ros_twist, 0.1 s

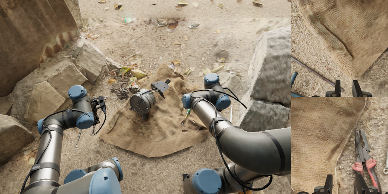R 416 -450 118, -13 -29 -95, -29 -90 32, 39. L 349 269 170, 3 -8 -100, -94 -34 0, 22. Camera -112 -24 1110, 55 0 -83, -1 -100 -1

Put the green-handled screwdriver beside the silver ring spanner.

right_twist: {linear: {x: 0.207, y: 0.258, z: -0.124}, angular: {x: 0.62, y: -0.41, z: -0.40}}
right_gripper: {position: 0.040}
left_twist: {linear: {x: 0.000, y: 0.000, z: 0.000}, angular: {x: 0.00, y: 0.00, z: 0.00}}
left_gripper: {position: 0.022}
